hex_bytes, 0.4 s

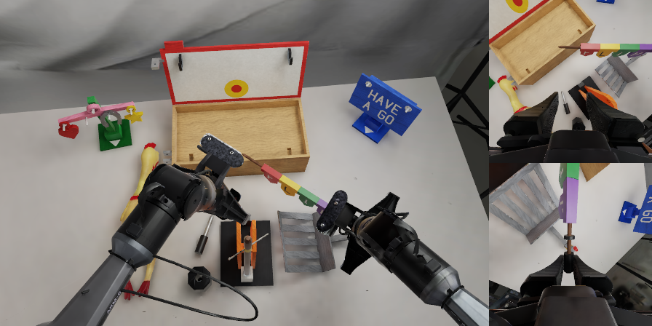R 237 736 201, 17 94 30, 54 -34 77, 15. L -44 680 259, 25 91 33, 81 -1 -59, 46. Camera 899, 0 90 43, 100 0 0

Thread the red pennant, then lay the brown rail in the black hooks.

88989F81D7B48407F7FFF5FE74F7478028088038A2
